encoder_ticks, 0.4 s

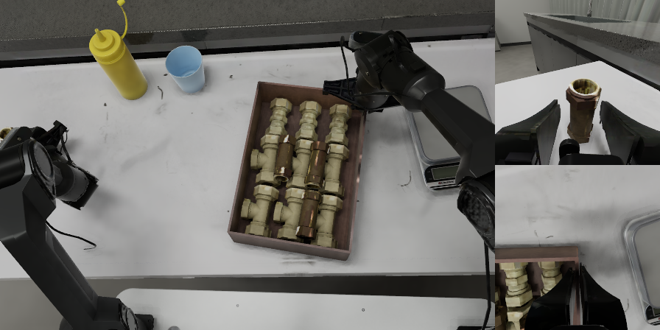R joints 25 117 -92 -8 59 39, 413 -122 75, 17 -2 -98, -15 -99 0, 4. L joints 22 124 -41 -38 -64 5, 358 569 49, 51 81 -27, 85 -53 0, 47. Camera 4 1 845, 35 11 -93, 4 -99 -11
2335,3384,1000,1956,2719,2497,4,2303,3464,1585,1617,1321,2102,47

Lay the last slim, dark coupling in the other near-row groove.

2335,3384,1000,1956,2719,2497,0,2306,3458,1580,1627,1331,2108,48
